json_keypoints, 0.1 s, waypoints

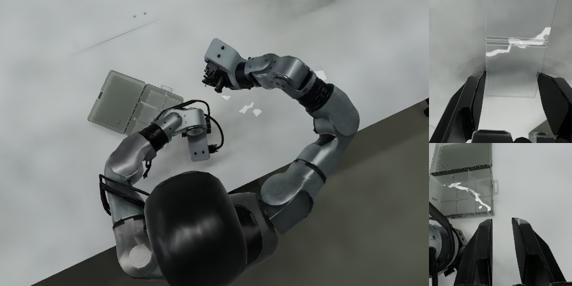R 319 -116 184, 44 59 -68, 66 -72 -19, 16. L 238 -45 12, 0 0 -100, 24 97 0, 46. Camera 94 -35 846, 11 -5 -99, -39 -92 0
{"right": {"points": [266.1, -186.6, 265.3, 307.1, -103.4, 187.1, 330.9, -129.2, 180.2]}, "left": {"points": [237.8, -44.8, 132.2, 245.7, -12.4, 12.2, 229.9, -76.6, 12.1]}}

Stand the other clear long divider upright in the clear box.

{"right": {"points": [266.0, -187.2, 265.0, 306.9, -103.8, 186.9, 330.8, -129.7, 180.1]}, "left": {"points": [237.3, -43.8, 134.0, 239.3, -33.2, 14.0, 234.2, -53.3, 13.9]}}
